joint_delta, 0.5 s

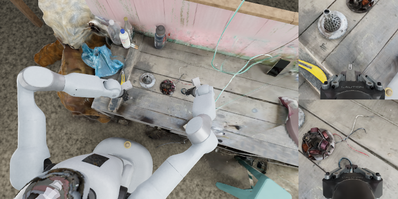R joints 30 62 -124 45 105 -17 -33, 653 -327 31, 27 21 -94, 60 -80 -1, 7. L joints -39 -68 105 -92 -117 33 -16, 477 54 67, 14 -15 -98, -74 -67 0, 24. Camera 240 -172 1246, 21 7 -97, 30 -95 0

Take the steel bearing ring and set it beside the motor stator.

R474509504465502506491493 L473474547500474465522500
